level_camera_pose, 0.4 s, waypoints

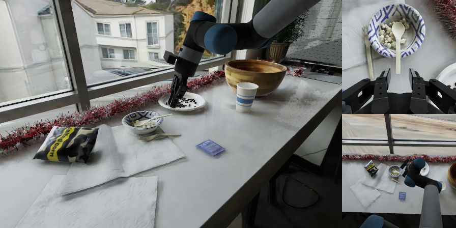R 8 289 690, -34 94 -6, -16 0 99, 34. Camera 388, 0 45 90, 100 0 0
R502572423466594494484500599034

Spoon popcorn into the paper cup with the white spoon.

R498584421466594494484501599031
